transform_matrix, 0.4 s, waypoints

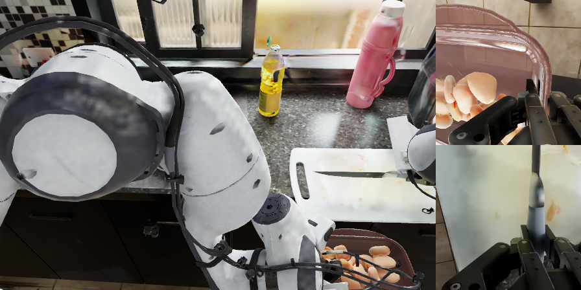R 436 -447 75, 24 -6 -97, 97 -4 24, 19. L 183 -196 -32, 0 -41 -91, -3 91 -41, 9. Camera -103 0 713, 70 7 -71, 7 -100 -3
right matrix: 0.048 0.971 0.235 0.436 0.998 -0.036 -0.058 -0.447 -0.048 0.238 -0.970 0.075; gripper: 0.019
left matrix: -1.000 -0.031 -0.003 0.183 -0.027 0.910 -0.413 -0.196 0.015 -0.413 -0.911 -0.032; gripper: 0.009

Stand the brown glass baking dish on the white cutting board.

right matrix: 0.057 0.914 0.403 0.513 0.998 -0.042 -0.045 -0.441 -0.024 0.404 -0.914 0.066; gripper: 0.000
left matrix: -0.999 -0.034 -0.006 0.182 -0.029 0.912 -0.410 -0.179 0.019 -0.409 -0.912 0.022; gripper: 0.000
